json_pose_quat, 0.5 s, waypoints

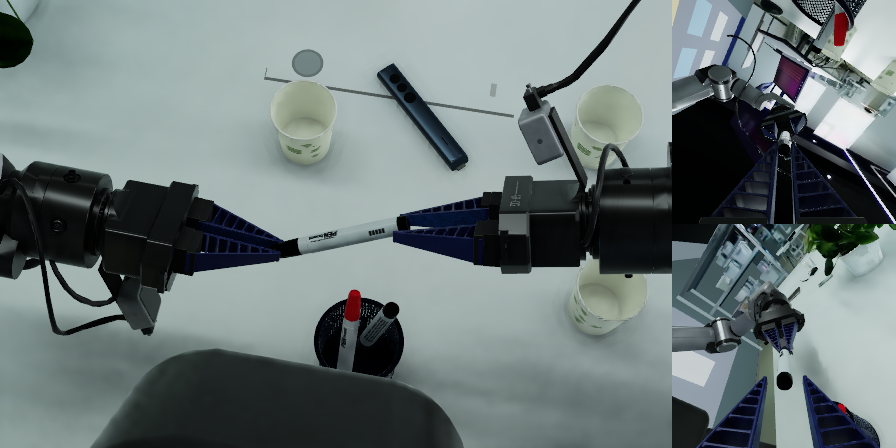R 381 -61 278, -6 98 -18, 69 -9 -72, 38. L 352 57 237, -2 -100 -9, 85 3 -53, 15. Camera 52 -55 1140, 35 6 -94, 17 -99 0
{"right": {"position": [0.381, -0.061, 0.278], "rotation": [0.603, -0.704, -0.305, -0.219], "gripper": 0.038}, "left": {"position": [0.352, 0.057, 0.237], "rotation": [0.320, 0.363, 0.642, -0.595], "gripper": 0.015}}

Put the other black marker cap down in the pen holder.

{"right": {"position": [0.381, -0.057, 0.278], "rotation": [0.605, -0.702, -0.305, -0.220], "gripper": 0.005}, "left": {"gripper": 0.000}}
